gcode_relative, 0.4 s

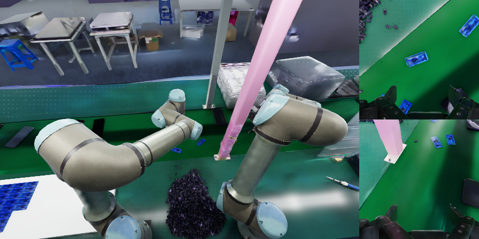R 530 -401 85, -18 52 -84, 94 34 0, 87. L 493 36 125, 0 0 -100, 64 77 0, 87. Camera -71 65 939, 64 -4 -77, -8 -100 -2

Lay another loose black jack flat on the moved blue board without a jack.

M2
